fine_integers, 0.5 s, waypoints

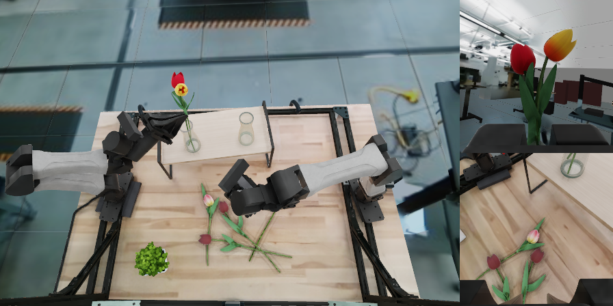R -81 -19 220, 32 56 -76, 82 -57 -7, 30. L 158 155 330, 55 -74 38, -82 -56 11, 2. Camera -302 -28 1035, 43 5 -90, 1 -100 -5
-8058,-1906,22031,-23548,-11991,-8068,3018,15789,15545,33025,12818,-5506,18039,244

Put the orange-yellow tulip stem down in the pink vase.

-14843,-3784,12798,-27617,-12399,-2662,2988,16138,16148,32235,12891,-4792,17911,2982
